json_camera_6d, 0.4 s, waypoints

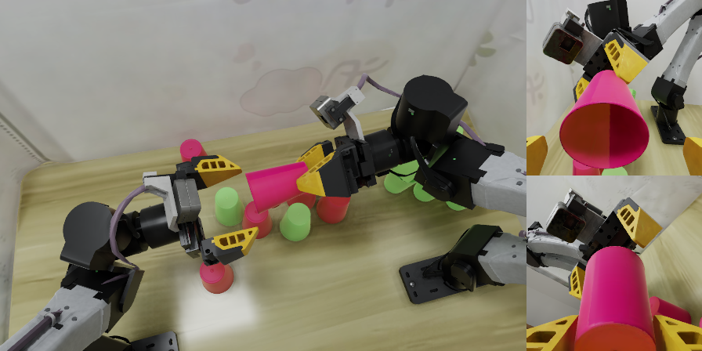R 54 3 521, -95 31 -5, -13 -24 96, 45. L -31 35 510, 96 -29 5, 28 87 -40, 87. Camera 713, 0 -38 -92
{"right": {"position": [0.054, 0.003, 0.521], "rotation": [-0.291, -0.917, -0.272, -0.129, -0.244, 0.961], "gripper": 0.045}, "left": {"position": [-0.031, 0.035, 0.510], "rotation": [-0.075, -0.397, -0.915, 0.282, 0.871, -0.402], "gripper": 0.087}}

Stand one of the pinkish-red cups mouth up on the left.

{"right": {"position": [0.054, 0.003, 0.521], "rotation": [-0.290, -0.916, -0.277, -0.129, -0.249, 0.960], "gripper": 0.035}, "left": {"position": [-0.012, 0.022, 0.516], "rotation": [-0.068, -0.398, -0.915, 0.317, 0.861, -0.398], "gripper": 0.088}}
